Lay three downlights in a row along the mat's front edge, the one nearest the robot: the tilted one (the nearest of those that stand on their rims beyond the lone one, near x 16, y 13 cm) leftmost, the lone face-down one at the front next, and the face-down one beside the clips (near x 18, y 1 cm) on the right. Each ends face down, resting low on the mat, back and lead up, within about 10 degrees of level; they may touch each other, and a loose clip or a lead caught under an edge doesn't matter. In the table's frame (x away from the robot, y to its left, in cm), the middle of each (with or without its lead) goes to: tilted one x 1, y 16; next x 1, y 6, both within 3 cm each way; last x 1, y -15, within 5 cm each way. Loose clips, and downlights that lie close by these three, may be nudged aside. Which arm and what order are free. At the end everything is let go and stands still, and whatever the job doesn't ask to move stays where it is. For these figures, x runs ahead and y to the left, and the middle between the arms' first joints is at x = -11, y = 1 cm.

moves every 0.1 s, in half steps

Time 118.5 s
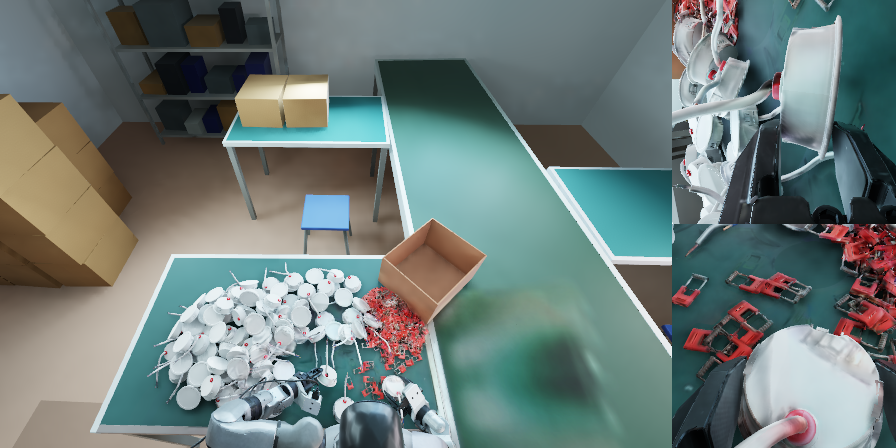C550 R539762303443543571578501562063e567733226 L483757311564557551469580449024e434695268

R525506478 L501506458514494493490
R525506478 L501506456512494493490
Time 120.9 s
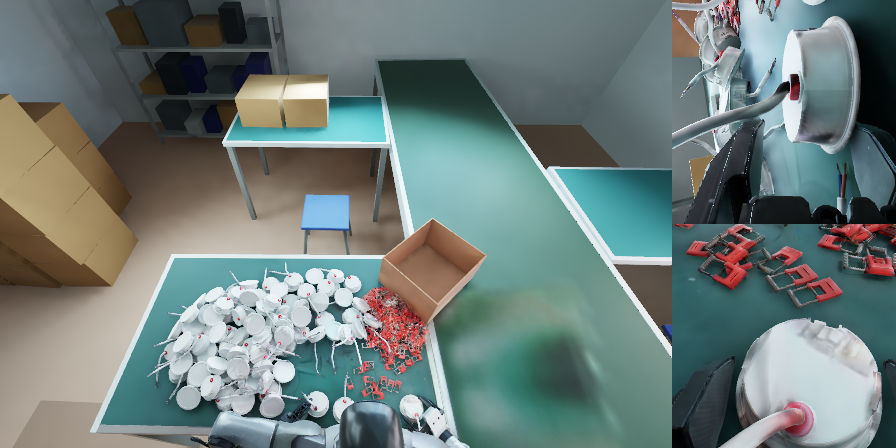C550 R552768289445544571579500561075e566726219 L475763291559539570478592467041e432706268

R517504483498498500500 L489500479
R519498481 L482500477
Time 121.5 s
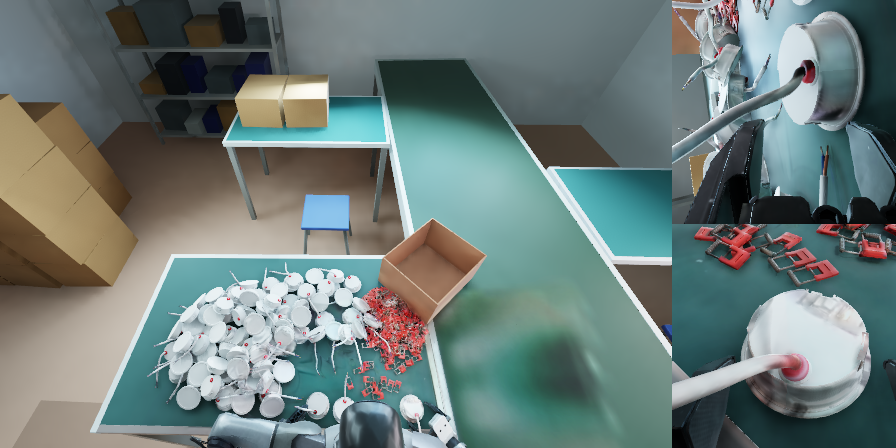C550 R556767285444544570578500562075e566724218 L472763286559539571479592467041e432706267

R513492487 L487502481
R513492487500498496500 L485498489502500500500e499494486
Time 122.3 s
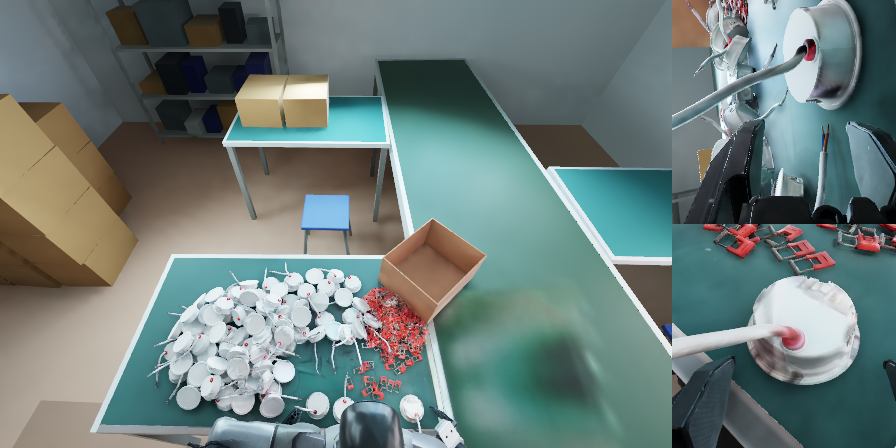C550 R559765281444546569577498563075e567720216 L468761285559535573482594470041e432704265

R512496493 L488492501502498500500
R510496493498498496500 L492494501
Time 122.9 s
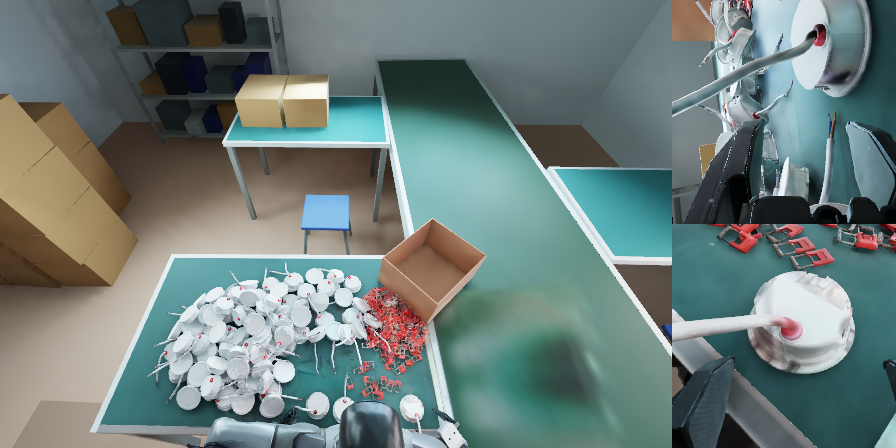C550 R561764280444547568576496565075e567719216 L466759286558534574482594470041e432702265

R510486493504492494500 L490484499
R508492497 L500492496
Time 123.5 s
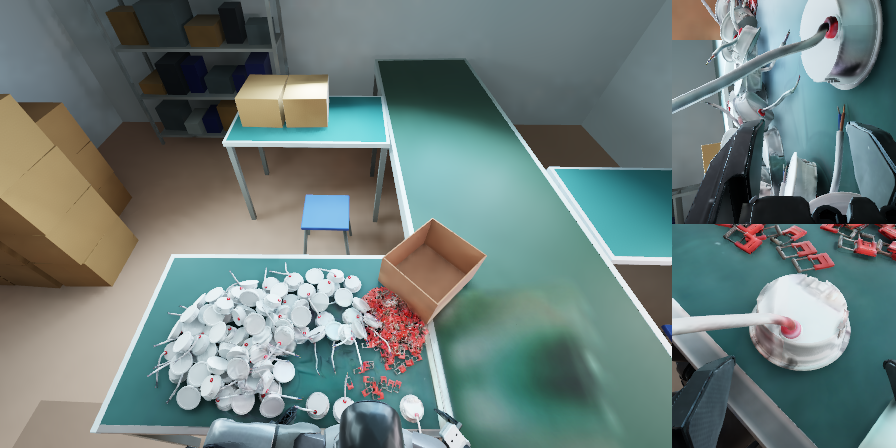C550 R561763279443547567574494567075e568718216 L465758286559534573482594471041e432700264

hold
hold
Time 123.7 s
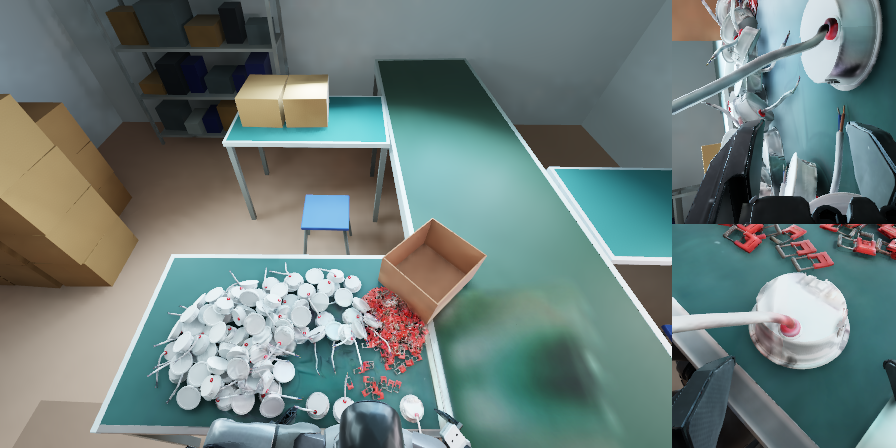C550 R562763279443547567574494567075e568718216 L465758286559534573482594471041e432700264

hold
hold
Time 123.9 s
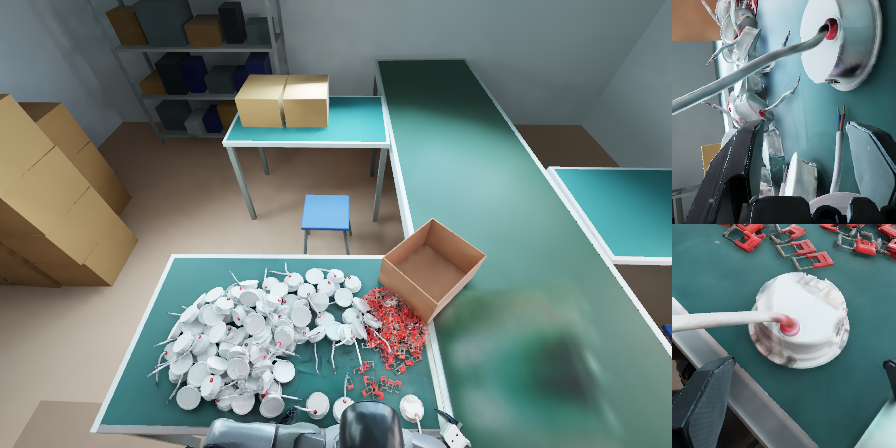C550 R562763279443547567574494567075e568718216 L465758285559534573482594471041e432700264

hold
hold
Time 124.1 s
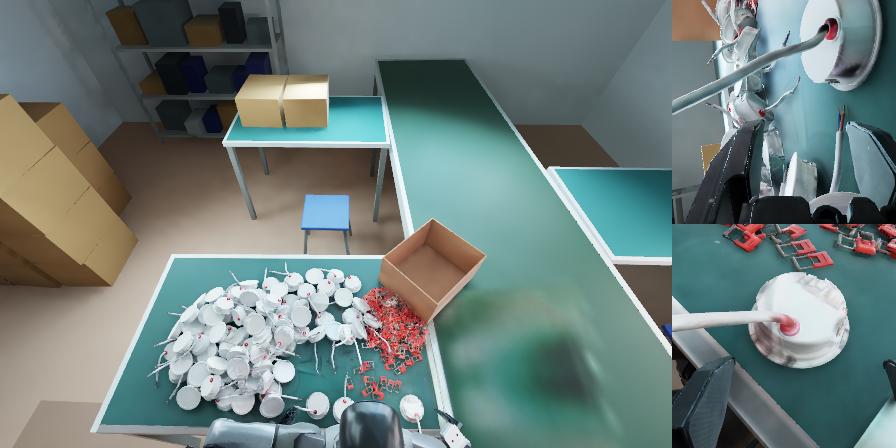C550 R562763279443547567574494567075e568718216 L465758285559534573482594471041e432700264

hold
hold
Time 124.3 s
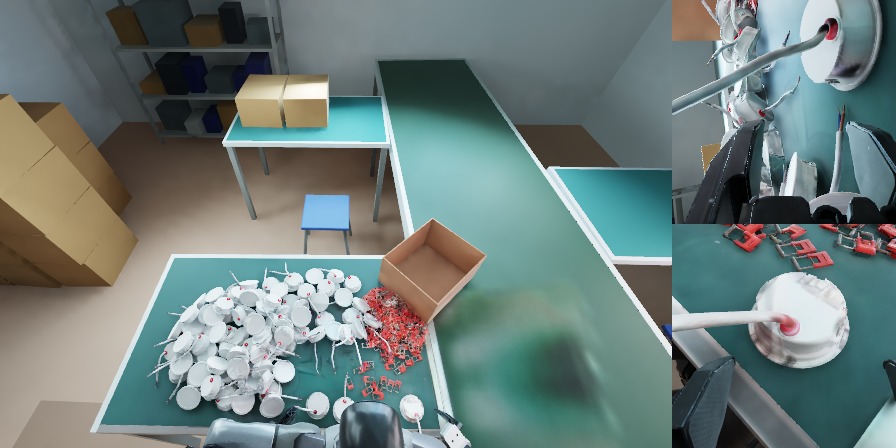C550 R562763279443547567574494567075e568718216 L465758285559534573482594471041e432700264

hold
hold
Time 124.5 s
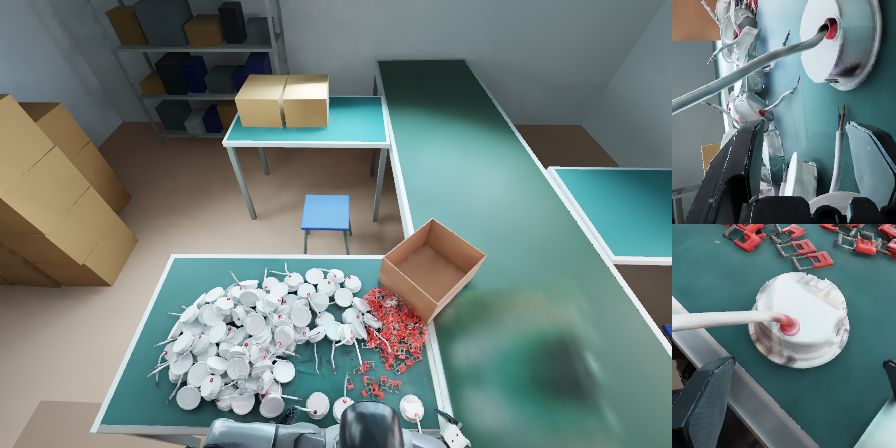C550 R562763279443547567574494567075e568718216 L465758285559534573482594471041e432700264

hold
hold
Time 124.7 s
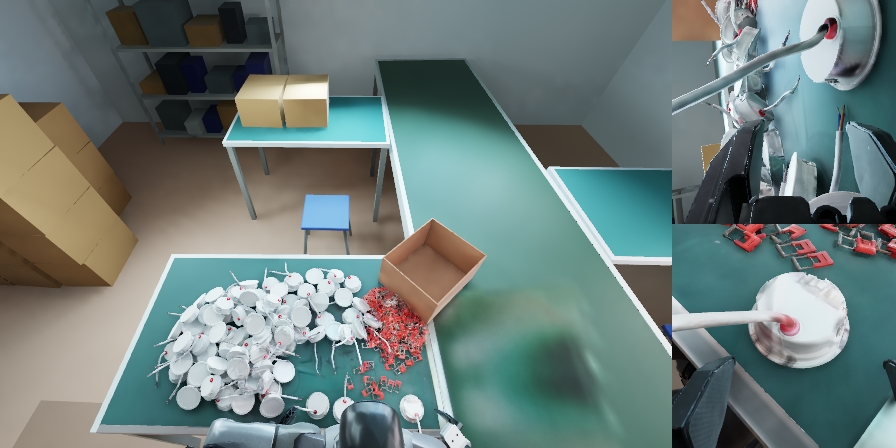C550 R562763279443547567574494567075e568718216 L465758285559534573482594471041e432700264

done
